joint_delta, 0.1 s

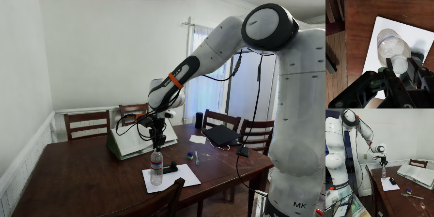R joints -16 6 11 -129 0 136 109, 531 -47 220, -1 2 -100, 91 -41 -1, 28. Camera 89 553 589, 55 -81 -21, -82 -57 2

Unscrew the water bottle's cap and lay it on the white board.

R503504501515480490528472
